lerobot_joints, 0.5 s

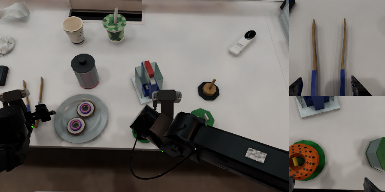R joints 58 88 64 -48 28 53, 244 -74 116, 52 -4 -85, 0 -100 4, 79. L joints 5 78 15 31 -8 -6, 327 365 40, 80 23 -55, 27 -96 0, 57. Camera 8 -6 737, 47 -1 -88, 1 -100 2
{"right_j1.pos": 58.2, "right_j2.pos": 87.6, "right_j3.pos": 63.5, "right_j4.pos": -47.6, "right_j5.pos": 28.3, "right_j6.pos": 52.5, "right_grip.pos": 90, "left_j1.pos": 5.4, "left_j2.pos": 78.4, "left_j3.pos": 15.4, "left_j4.pos": 30.8, "left_j5.pos": -8.0, "left_j6.pos": -5.8, "left_grip.pos": 65}

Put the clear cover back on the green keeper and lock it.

{"right_j1.pos": 42.0, "right_j2.pos": 84.6, "right_j3.pos": 67.7, "right_j4.pos": -57.7, "right_j5.pos": 11.9, "right_j6.pos": 29.0, "right_grip.pos": 91, "left_j1.pos": 5.4, "left_j2.pos": 78.4, "left_j3.pos": 15.4, "left_j4.pos": 30.8, "left_j5.pos": -8.0, "left_j6.pos": -5.8, "left_grip.pos": 64}
